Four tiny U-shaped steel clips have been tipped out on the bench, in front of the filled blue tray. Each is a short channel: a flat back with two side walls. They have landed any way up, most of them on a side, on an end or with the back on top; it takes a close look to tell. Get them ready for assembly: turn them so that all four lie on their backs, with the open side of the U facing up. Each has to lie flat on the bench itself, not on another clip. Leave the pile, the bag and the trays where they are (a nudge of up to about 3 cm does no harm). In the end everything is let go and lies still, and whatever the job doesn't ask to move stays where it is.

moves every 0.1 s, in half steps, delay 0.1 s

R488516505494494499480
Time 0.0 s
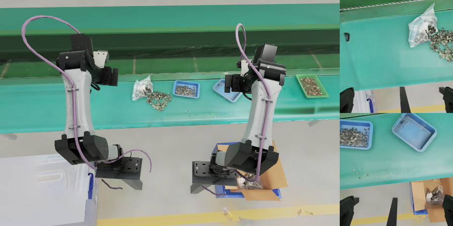C561 R573649362501588547600502494090 L436649372502587549600501493090

R477532510490486501480
R461556515482478500489
R454570520478472498500
R458562518482474498500
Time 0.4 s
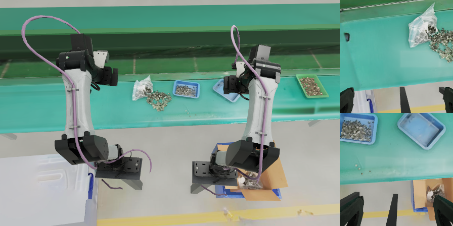C561 R569654363497591542600502501070 L436649372502587549600501493090

R460560521482472496500
R460560521482472494500
R462556519484472495500
R460562519483472492500
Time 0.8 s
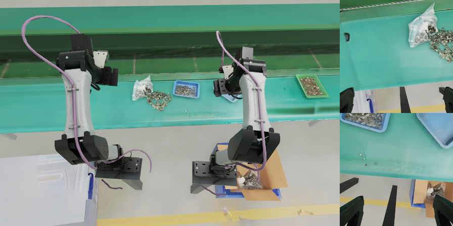C561 R562664366492595531599503515070 L436649372502587549600501493090

R458564518481470492500
R460558517483472492500
R461564515481472492500
R461568515481472490500
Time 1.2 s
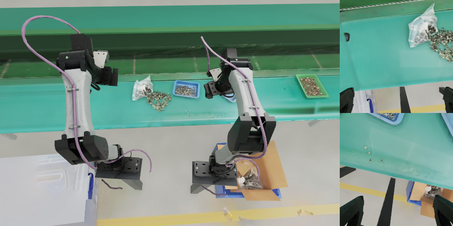C561 R555674369491598520596503529070 L436649372502587549600501493090

R463560513483472490500
R461566513481472490500
R459568512481470488500
R463560511483472488500
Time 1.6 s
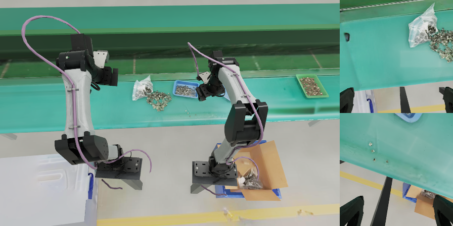C561 R549682371492599511591503540070 L436649372502587549600501493090

R459562512483470488500
R461560515483470486500
R462552517485472487500
R460554519485470487500
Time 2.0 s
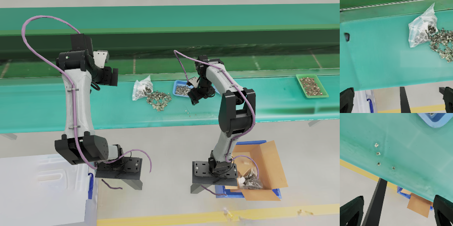C561 R541695374497600499584502555070 L436649372502587549600501493090

R460556517485470485500
R465550515487472487500
R467548511487474487500
R473540510487476487500
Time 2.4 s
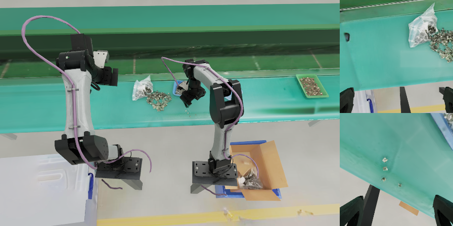C561 R533704376504600492575502566070 L436649372502587549600501493090

R477534510489478487500
R488534503491484489500
R499530492493490493500
R505526492494494495500
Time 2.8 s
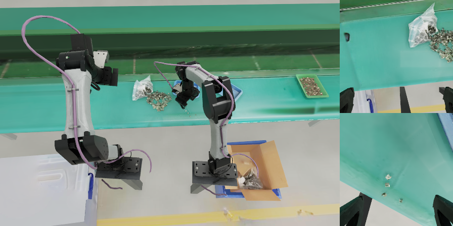C561 R529710379509599490569501572070 L436649372502587549600501493090

R505528490494496495500
R505530486492496495500
R507532485490498495500
R507532485490498495500
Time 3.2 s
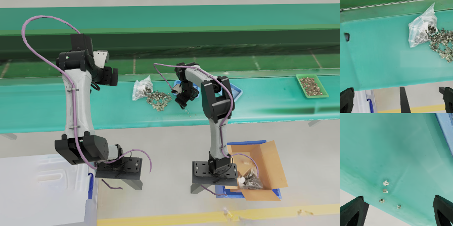C561 R529712380509599491569500573070 L436649372502587549600501493090

R505530484492496495500
R507524485492496495500
R505518484492498495500
R505514484492498495500
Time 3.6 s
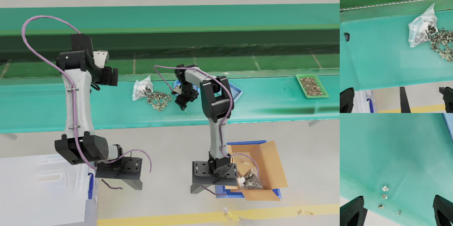C561 R529715379509599491568500573070 L436649372502587549600501493090

R506512482490498495500
R508512483490498495500
R508512483490498495500
R506510482490498495500
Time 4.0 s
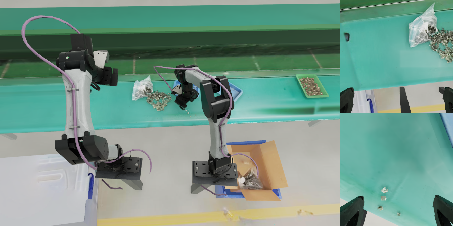C561 R529716380509599492568500573070 L436649372502587549600501493090

R505506484492498495500
R503502486494498497500
R503500490
R501500494
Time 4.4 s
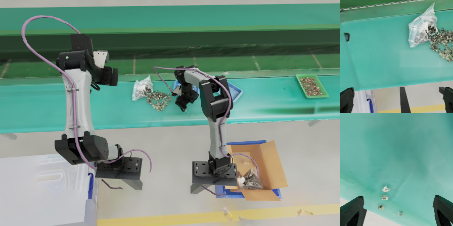C561 R530717378511599489568501573070 L436649372502587549600501493090

hold
hold
hold
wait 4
R499500492502498502460
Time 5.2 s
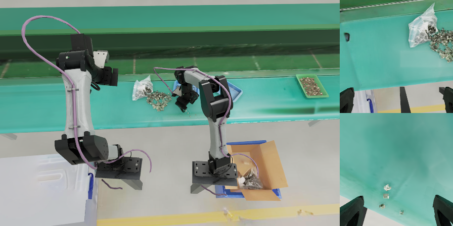C561 R530717377511599487568502574070 L436649372502587549600501493090

R500502482504498502460
R500502480506496503466
R495490492512498505485
R492480505517498508492
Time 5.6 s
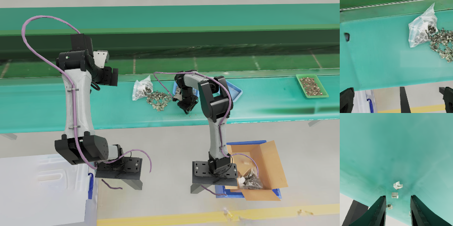C561 R531721371513598483567504574021 L436649372502587549600501493090

R491480507519498508500
R491482511515498507500
R491490515514500505500
R492496521514500505500
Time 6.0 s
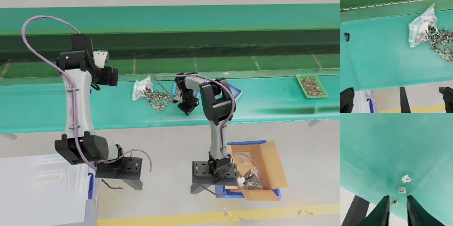C561 R531720369512598486566503575017 L436649372502587549600501493090

R492494517512500505500
R495492516510500505500
R495488516510500505500
R495488516510500503500
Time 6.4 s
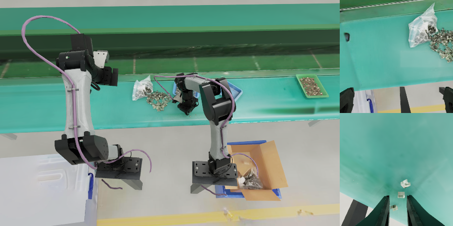C561 R531721370512599487566502575017 L436649372502587549600501493090

R495488514508500503500
R495486514508500503500
R495486514508502503500
R495488512508500503500
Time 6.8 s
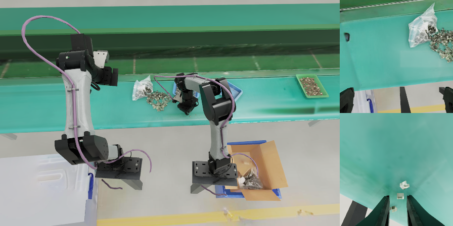C561 R531721371511599488566501575017 L436649372502587549600501493090

R497490510506500503500
R497496506
hold
hold
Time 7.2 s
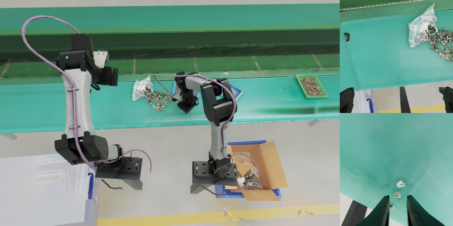C561 R530720372510599492566500575017 L436649372502587549600501493090

hold
R500506498496502500500
R500512498
R500516498494502499500
R500518498492502497500
R502520498492502497500
R502522496492502497500
R503520492490502497500
R503518492492502497500
R503518492492502497500
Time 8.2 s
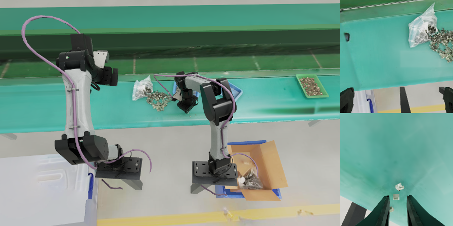C561 R530720373510599491566500575017 L436649372502587549600501493090

R503518494492502497500
R503518492492502497500
R503514494492502497500
R503506494
hold
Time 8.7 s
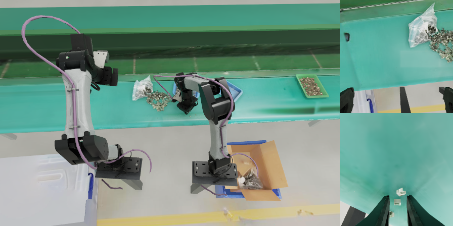C561 R530722372511599489566501575017 L436649372502587549600501493090

R502502496
R502502496
hold
hold
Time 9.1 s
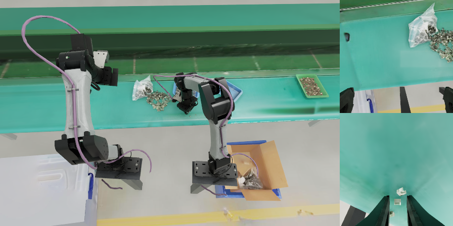C561 R530722372511599488566502575017 L436649372502587549600501493090

R500502498500500500489
R500502498500500502489
hold
hold
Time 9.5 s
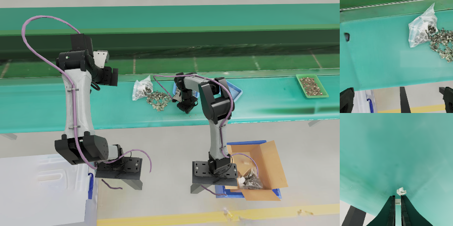C561 R530722372511599488566502575005 L436649372502587549600501493090

R500476498
R500452498
R498444498507500509507
R494442501517500516500
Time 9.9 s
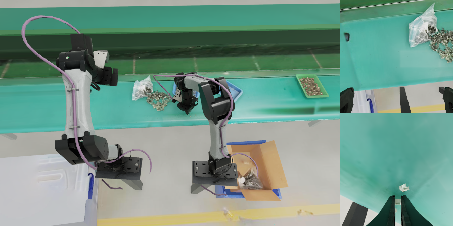C561 R530721371511598486566503575005 L436649372502587549600501493090

R488450501528500527500
R486462501533500533500
R483472507539498540500
R477474516544496542500
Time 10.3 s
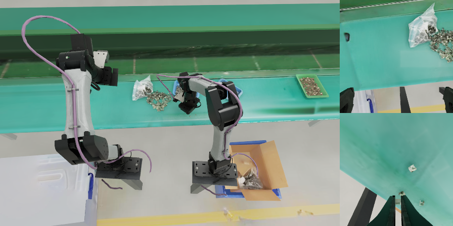C561 R530716368503600492567504574005 L436649372502587549600501493090

R472472524548496544500
R469468529550496547500
R467466533552496547500
R467466533552494547500
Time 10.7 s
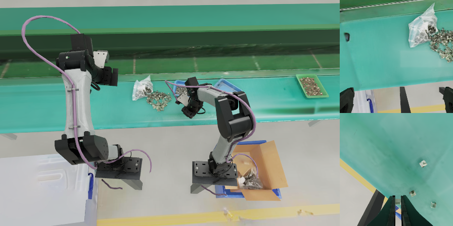C561 R529716364485599506568506574005 L436649372502587549600501493090

R467462533554494545500
R467460533554494545500
R467456533556494545500
R467454535556494547500
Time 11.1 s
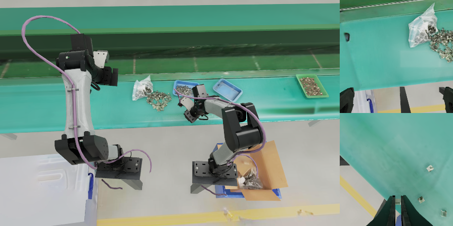C561 R527716362467592522567507574005 L436649372502587549600501493090

R467452535558496547500
R467448535558496547500
R467444535560498547500
R469438537560498547500
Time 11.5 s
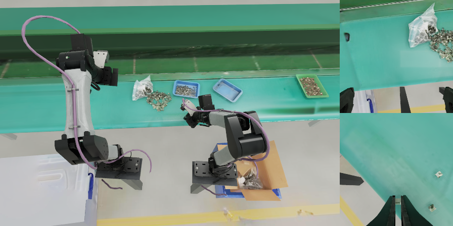C561 R525717361449577537566508575005 L436649372502587549600501493090

R473442538558498545500
R475446538555498541500
R478466540550498530500
R482472543546496520500
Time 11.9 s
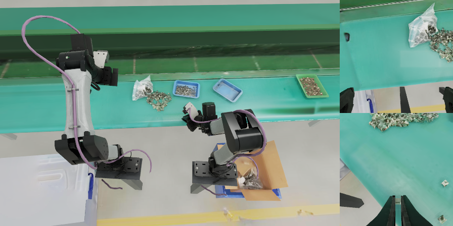C561 R522718360437561548566509575005 L436649372502587549600501493090

R486470547545498514500
R490462545543498512500
R493466536535500509500
R496472526528500506500
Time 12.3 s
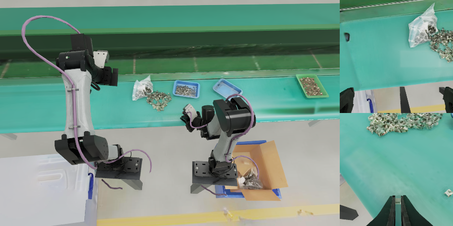C561 R521721363434553553565505576005 L436649372502587549600501493090

R498472520522500504500
R499476512516500503500
R499482506510500503500
R502488502506500503500
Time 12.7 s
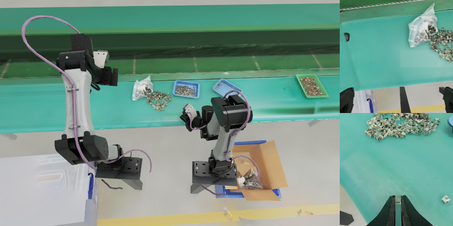C561 R520721365433549555565503576005 L436649372502587549600501493090

R502492500
R502492500
R500490500
R500492500
R502492500
R502490500
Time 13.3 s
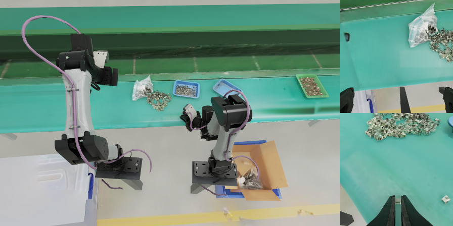C561 R520721365433549555565502576005 L436649372502587549600501493090

R502492500
R500492502
R500492504
R500492504
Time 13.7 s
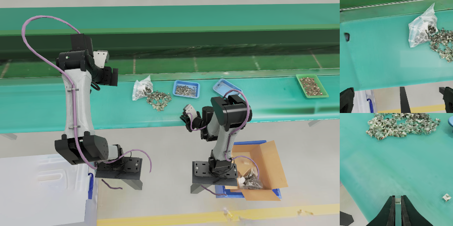C561 R521721364432548556565502576005 L436649372502587549600501493090

R500492504
R499492506
R499492506
R500494504
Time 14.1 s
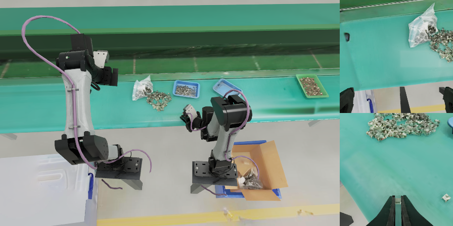C561 R521720364432548556565502576005 L436649372502587549600501493090

R500494504
R500496504
R500496504
R500496504500500500514
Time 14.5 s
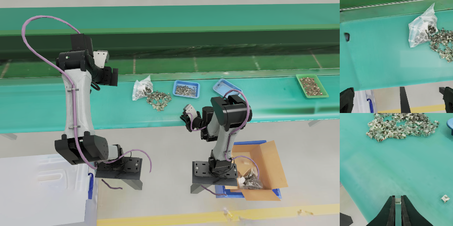C561 R521720365432548556565502576005 L436649372502587549600501493090

R500496502500500500511
R500472502500500500506
R500448502
R500454502493500491500
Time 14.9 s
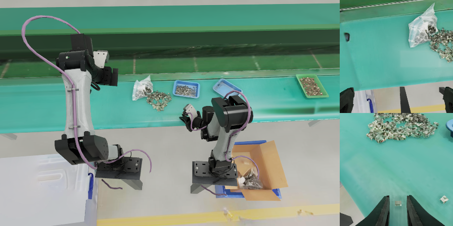C561 R521718365432547557565501576017 L436649372502587549600501493090

R500486496481500484500
R501524488464502473500
R502544478453502462500
R502542476454500456500
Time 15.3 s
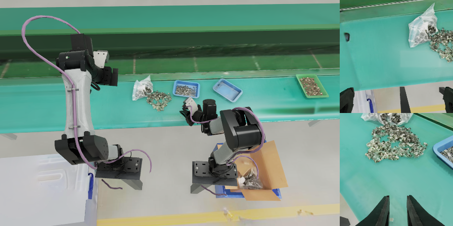C561 R520709368434548558566499576017 L436649372502587549600501493090

R508536477454502454500
R514540473454502452500
R517540469452502452500
R517536469454500450500
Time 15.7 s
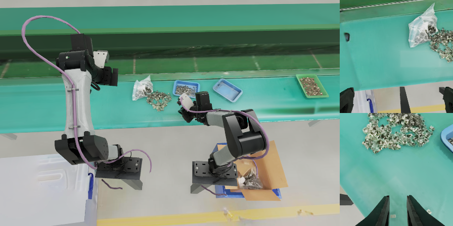C561 R518710369446570546566501575017 L436649372502587549600501493090

R517536469454500450500
R519540466454500450500
R521538464454500450500
R521532466454500450500
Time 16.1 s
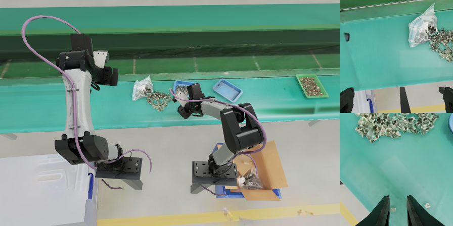C561 R518711370459584535566501575017 L436649372502587549600501493090

R521526468454500450500
R521524466454500450500
R523522462454500450500
R526524460458500452500
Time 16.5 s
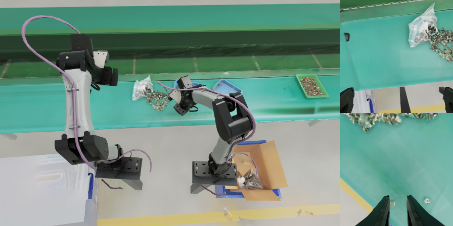C561 R517712370477595520566500575017 L436649372502587549600501493090

R528524460460500456500
R528526460469500467500
R525526462478500476500
R521526466483500482500
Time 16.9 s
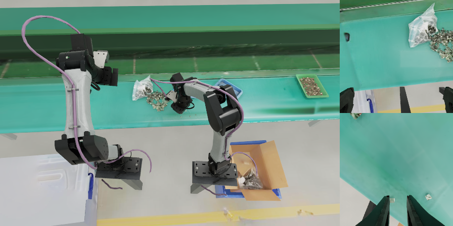C561 R518715370493600506566500575017 L436649372502587549600501493090

R515526471487498487500
R513530471487498489500
R512528473489498489500
R512524473489498489500
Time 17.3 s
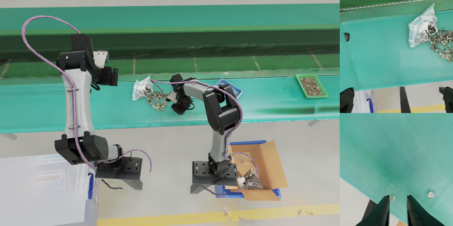C561 R519716369495600504567501574017 L436649372502587549600501493090

R510520475491496489500
R510518475491496489500
R510518475491496491500
R510518477489496491500
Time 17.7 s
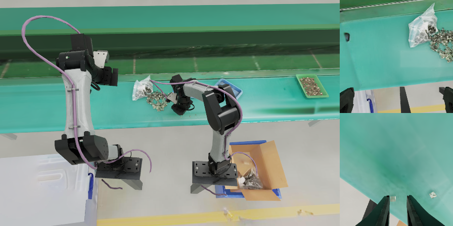C561 R519717368495600503567500574017 L436649372502587549600501493090

R510516479491498491500
R508510483493498493500
R505502488496498496500
R505500494
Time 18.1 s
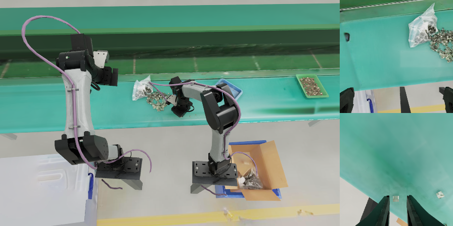C561 R520719366499600500566501575017 L436649372502587549600501493090

R504498496
hold
hold
hold
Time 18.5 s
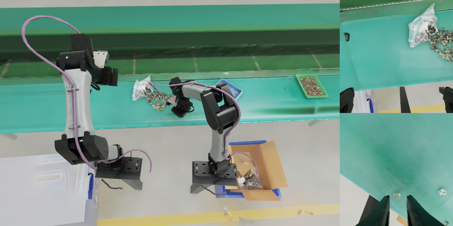C561 R520719365500600499566501575017 L436649372502587549600501493090

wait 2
R498504502498500500500
R498510502
R498512502496500498500
R498516502
R496514502
R496510504498500500500
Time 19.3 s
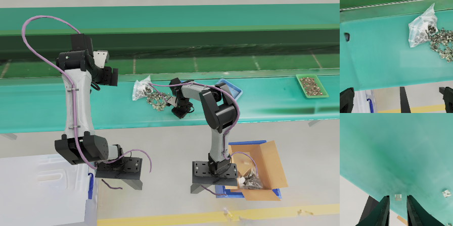C561 R520720365501600497566502575017 L436649372502587549600501493090

R493506505
R493506505
R493504507
R493502507
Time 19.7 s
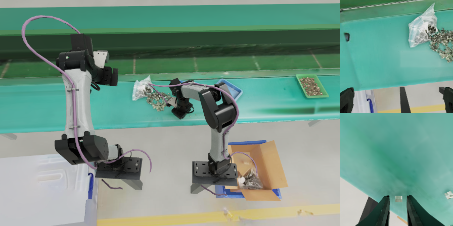C561 R521721364501600496566502575017 L436649372502587549600501493090

R493502507
R493500507
R495498508
R495498506
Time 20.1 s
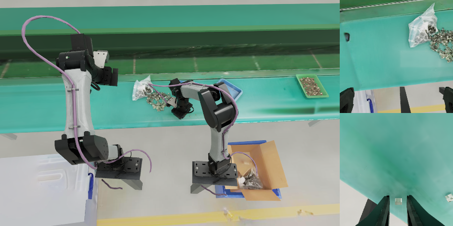C561 R520722365501600496566502575017 L436649372502587549600501493090

hold
hold
hold
hold
R500500502500500500489
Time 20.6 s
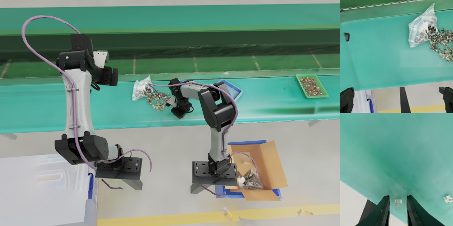C561 R520722365501600496566502575017 L436649372502587549600501493090

R500500502500500500489
hold
hold
R502476498
